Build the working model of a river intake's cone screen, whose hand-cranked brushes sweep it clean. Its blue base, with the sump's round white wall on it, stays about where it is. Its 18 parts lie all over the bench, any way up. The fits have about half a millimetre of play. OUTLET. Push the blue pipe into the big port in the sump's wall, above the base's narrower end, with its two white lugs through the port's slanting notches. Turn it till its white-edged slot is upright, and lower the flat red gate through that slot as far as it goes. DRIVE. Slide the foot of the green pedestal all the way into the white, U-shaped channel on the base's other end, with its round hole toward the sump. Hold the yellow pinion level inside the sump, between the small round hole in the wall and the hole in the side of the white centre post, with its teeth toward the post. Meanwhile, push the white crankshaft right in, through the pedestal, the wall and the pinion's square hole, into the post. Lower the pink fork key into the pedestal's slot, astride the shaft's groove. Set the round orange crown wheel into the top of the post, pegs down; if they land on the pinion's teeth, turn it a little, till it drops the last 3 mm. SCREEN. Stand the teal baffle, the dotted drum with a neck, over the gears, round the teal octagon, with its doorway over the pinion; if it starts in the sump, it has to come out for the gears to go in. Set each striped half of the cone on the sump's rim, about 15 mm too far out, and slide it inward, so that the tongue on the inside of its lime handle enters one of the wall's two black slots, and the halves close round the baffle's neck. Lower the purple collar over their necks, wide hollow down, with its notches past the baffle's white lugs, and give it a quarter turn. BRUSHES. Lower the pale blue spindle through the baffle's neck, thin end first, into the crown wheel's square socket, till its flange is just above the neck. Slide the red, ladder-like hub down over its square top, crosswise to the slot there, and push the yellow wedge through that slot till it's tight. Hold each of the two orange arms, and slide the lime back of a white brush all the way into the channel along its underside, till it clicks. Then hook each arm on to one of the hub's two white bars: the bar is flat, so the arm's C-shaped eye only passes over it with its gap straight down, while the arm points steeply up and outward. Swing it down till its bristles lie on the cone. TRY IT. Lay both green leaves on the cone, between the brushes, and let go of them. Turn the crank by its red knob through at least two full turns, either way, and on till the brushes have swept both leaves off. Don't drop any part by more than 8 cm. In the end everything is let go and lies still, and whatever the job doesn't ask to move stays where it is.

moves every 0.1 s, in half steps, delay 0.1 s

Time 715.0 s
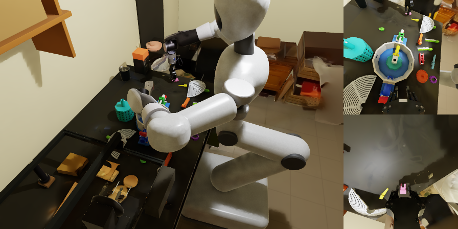C544 R504738590505600503464499593034e571638578 L478715456516592536599486494031e495624365

R499520498
R499520498
R501512498e491498497
R500504500e493494498
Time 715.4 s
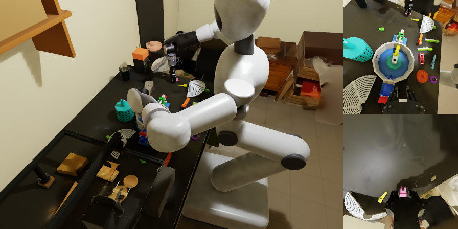C544 R504741590505600503464499593034e570640578 L478715456516592536599486494031e495624365

hold
hold
hold
hold
R502502499499500498467
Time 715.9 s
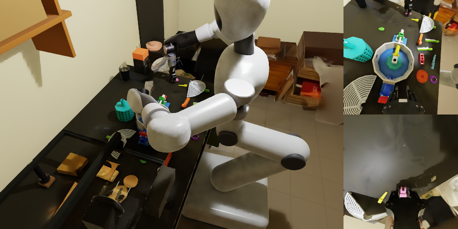C544 R504741590505600503464499593034e570639577 L478715456516592536599486494031e495624365

R502502499499500498467
R500500500502500499479
R500500500500500500482
R499500498500500500482
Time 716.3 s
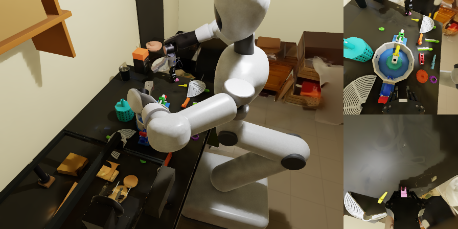C544 R504742590505600503464499593019e570639577 L478715456516592536599486494031e495624365

R500500500500500500482
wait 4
R499480498 L500498508504502507509
R499460498 L501496516508504514509
R498438499498502501490 L507492529513508523506
R497426497496502501490 L509492537517510530500
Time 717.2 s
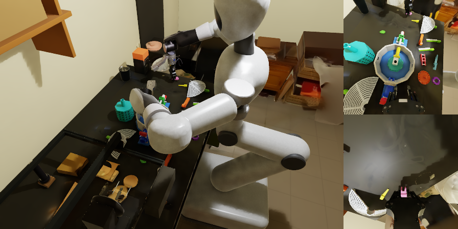C544 R504736589506600502464500593019e571637578 L477714458508591540599495491039e495625363

R486432481487506504490 L513490544521514536500
R481442464478512504490 L514488546524514539500
R476456447468516505490 L516488547524514539500e511534482
R470464436461518508490 L518490547522514539500e509540489
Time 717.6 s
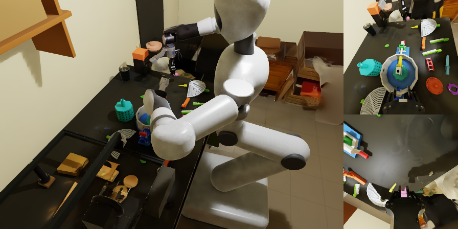C544 R502724583504599489470512594019e572632579 L477712468487583554595526484039e498628360

R468470428456520507490 L519492549524514539500
R469472424454522507490 L519492549524516539500
R469474424454522505490 L520496546522516537500
R471474425454520505490 L521494548522516537500
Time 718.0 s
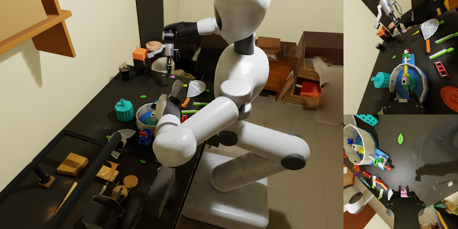C544 R495717567495590457482542589019e572634579 L478708478469565569580558482039e498635360

R469474424454520505490 L521496548522514539500
R470476421454522505490 L518496547522514539500e497552524
R471478423456522505490 L521498548522516537500e497556526
R475478422453520503490e508524498 L516498547524514539500
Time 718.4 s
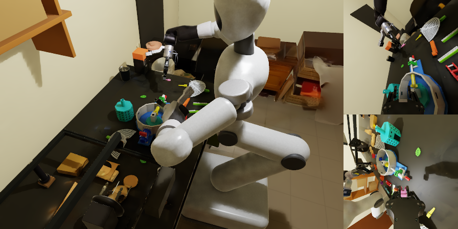C544 R488710550482569430492570571019e573640578 L481705488460540583555582487039e497643364

R475476422453520503490e508524498 L517498549522514539500
R475480422456518505490 L516500547520514540500
R474476420454518505490 L515496550522514539500
R476480419455518503490 L516498547522514537500
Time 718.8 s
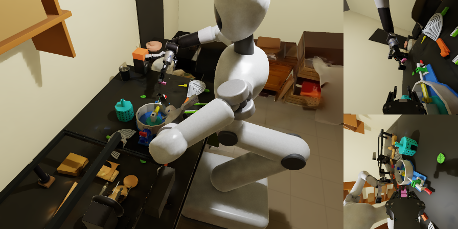C544 R481704533467540415497590544019e574645578 L482702498460511591525597499039e495652373

R479482429461516503490 L514498542518512534500e504546543
R484486440466514504490 L511500536515510529500e506542536
R489490457476510503490 L506500527512508519500
R495496468484506501490 L504500522508506514500
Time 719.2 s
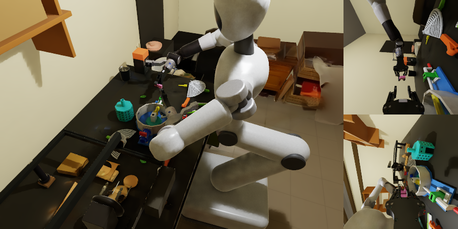C544 R477699521456515412497598518019e575651576 L485700506468490594502599511039e495659381

R495496483492502500490 L503500510504502507500
R500500492 L503502503
hold
hold
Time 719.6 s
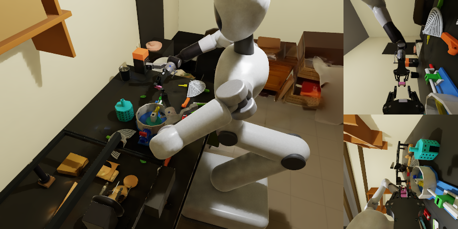C544 R476698517454510412497599513019e575653576 L485700507470486594497599514039e495661384

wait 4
L497498509
L494498516498498501500
L493498519
L491496517
L489498518
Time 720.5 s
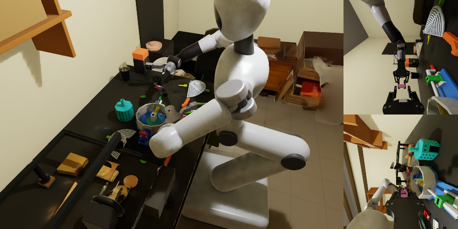C544 R476698517454510412497599513019e575653576 L485700510470487594497599513039e495662386

L491498517
L491498517
L491498517
L491498517
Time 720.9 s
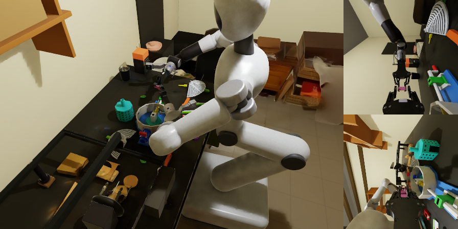C544 R476698517454510412497599513019e575653576 L483699514470487594497599513039e495662388

L491498517
L493498511
L495500504
L496502501
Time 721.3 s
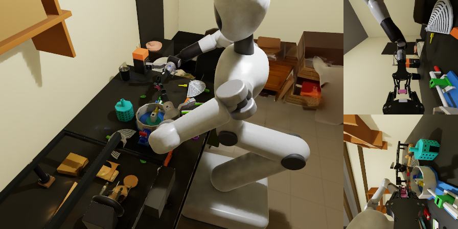C544 R476698517454510412497599513019e575653576 L482699517470486594496599513039e494662391

hold
hold
L496502499
hold
hold
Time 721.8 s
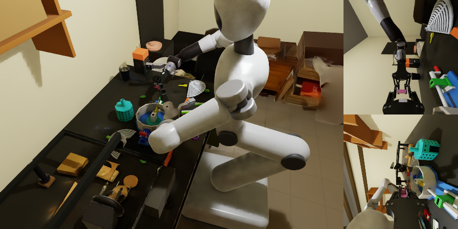C544 R476698517454510412497599513019e575653576 L482699517470487594497599513039e494662391

hold
hold
L500500500500498500460
L500500500500498500460
L502500499500500500473
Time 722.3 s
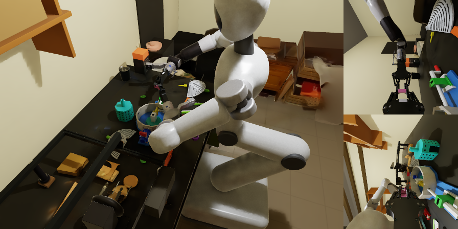C544 R476698517454510412497599513019e575653576 L482699517469487594497599513026e494662391

L502500501500500500475
L502500501500500500475
L502500499500500500475
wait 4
R501502502500500500514
R501502502500500500514
R501502502500502500512
hold
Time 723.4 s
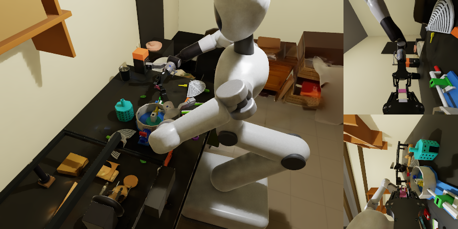C544 R476699518454510412497599513029e575653576 L482699517469487594497599513026e494662391

hold
hold
hold
R508498514
R515494531
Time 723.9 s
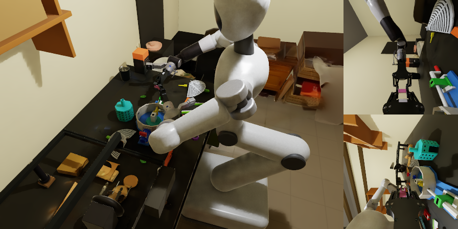C544 R476698518454510412497599513032e576653576 L482699517469487594497599513026e494662391

R525496549 L501502502497500490490
R530496560 L501504504493500483490
R535506548498506501500 L498500507488498472490
R538514528497512503500 L498502509485498465490
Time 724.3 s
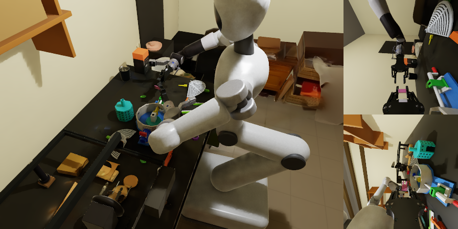C544 R481697527453509412496599512032e580651577 L482701517468494595506599508025e494661390

R541524498493514504500 L501498510484498459490
R542528479491516505500 L499502511480498454490
R549536467495520504500 L500496513480498454490e497486484
R554540465499522504500 L499496511480498454490e499492490
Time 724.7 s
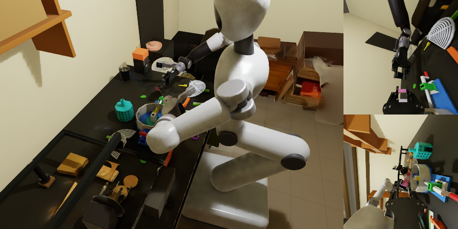C544 R488701526443503418492599509032e588650579 L483703519469519593538592494025e492657388

R561538465504522507500 L501500510482498453490
R563538467508522506500 L500500513482498453490
R566530468504522505500e549494498 L500498513480498454490
R568524469499524504500e544498495 L498496515481498456490
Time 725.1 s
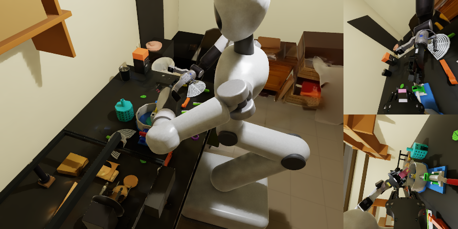C544 R499707520429501429487598514032e598648579 L484705521479544588568571481025e491655388

R574518468494526502500 L498498515481498456490
R578512467490526501500 L500500515480498454490e495502533
R570510469490522501500 L501498516480498454490e497504538
R560510472490520501500 L501500516479496452490
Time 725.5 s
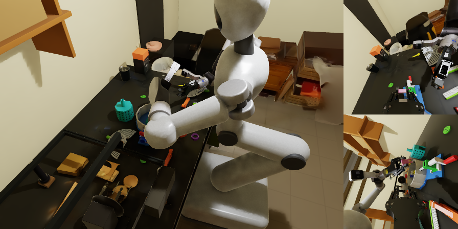C544 R512709514417495444485598514032e605648578 L484707523497562579588540472025e490652393

R542506479492514502500 L500502515481496458490
R532506482494508500500 L498504515484498461490
R514502492496506499500 L501524512487500470490
R507502494 L499538511492498479490
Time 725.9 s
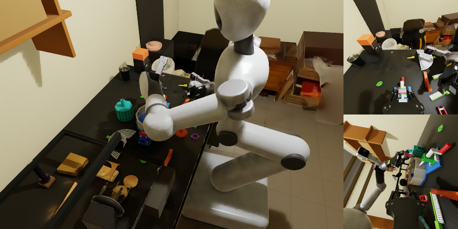C544 R520710511412492452485598511032e607650577 L485709525516570569595507471025e489652402

L504542505495498489490e510526520
L505540503
Re510504497 L505522503
Re510504497 L502506501
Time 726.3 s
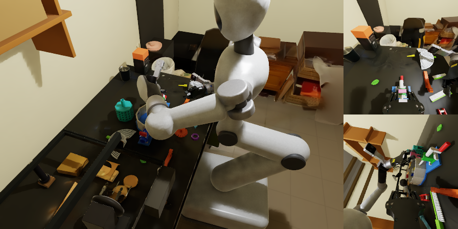C544 R520710511412492453485598510032e607650577 L485716525520571567596500472025e490655406

hold
hold
hold
hold
